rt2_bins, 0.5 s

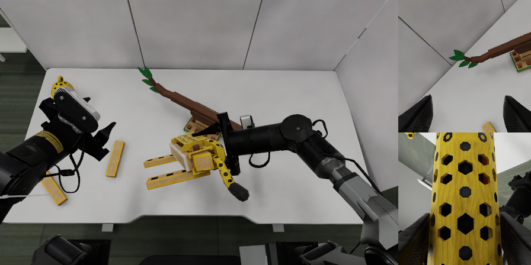R 240 -14 279, 4 88 -48, -80 -25 -54, 62. L 268 207 378, 78 -25 -57, -55 -72 -43, 65. Camera 4 -2 856, 43 -1 -90, 2 -100 2

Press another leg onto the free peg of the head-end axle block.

0 130 125 129 119 80 152 200 142 140 83 120 167 163 84
